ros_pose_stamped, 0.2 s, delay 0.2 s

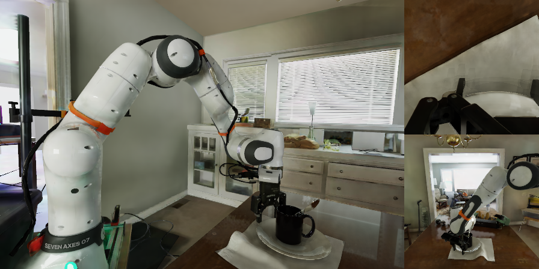R 606 95 25, -1 -1 -100, 99 11 -1, 81. Camera 173 -535 410, 26 96 -8, 97 -26 2
pose: {position: {x: 0.6064, y: 0.0947, z: 0.0250}, orientation: {x: -0.665, y: -0.746, z: 0.005, w: 0.001}}
gripper: {position: 0.0808}

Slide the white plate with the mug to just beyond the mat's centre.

pose: {position: {x: 0.6124, y: 0.0918, z: 0.0195}, orientation: {x: -0.658, y: -0.753, z: 0.003, w: -0.003}}
gripper: {position: 0.0805}
